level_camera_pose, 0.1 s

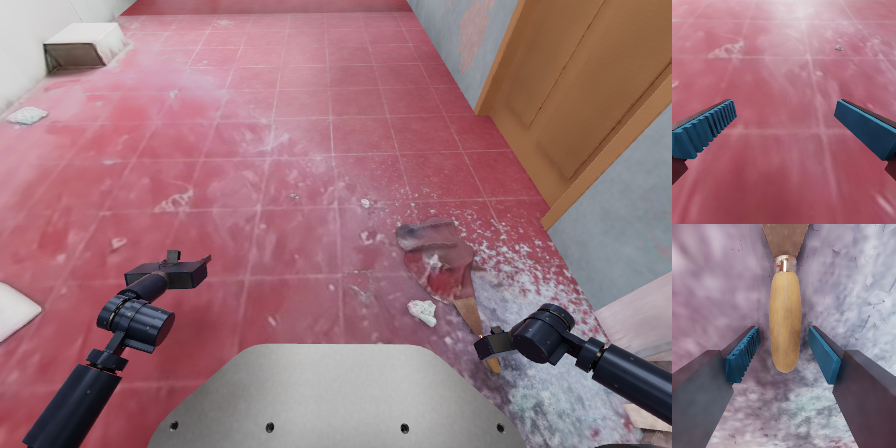R 447 892 217, 0 100 2, 99 0 17, 46. L -418 726 436, -2 64 77, 100 -1 3, 92. Base. Camera 918, 0 79 61, 100 0 0
R612723304500600502599500517046 L396682359498564577600499503092 B500500500

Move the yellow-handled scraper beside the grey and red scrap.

R612717304500600502599500517045 L396681359499564577600499503092
